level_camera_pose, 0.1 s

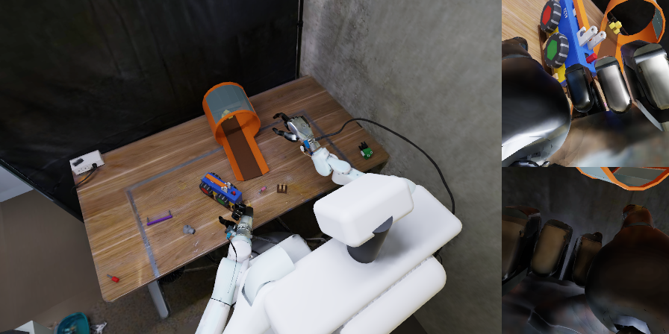R 107 976 874, -90 22 37, -3 82 -58, 40, tips 33 -132 245, 36 -182 245, 32 -137 143, 51 -142 133, 63 -143 118. L -97 1107 511, -73 30 62, 68 14 72, 61, tips -48 131 237, -49 203 237, -17 148 143, 1 156 132, 19 160 122. Camera 1249, 0 83 55, 100 0 0
R527744469410522537497582442040t500500500i500500500m500500500r500500500l500500500 L476777378427530562568514572061t500500500i500500500m500500500r500500500l500500500

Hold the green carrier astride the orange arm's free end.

R542750475415525547484572432042 L476777378427530562568514572063
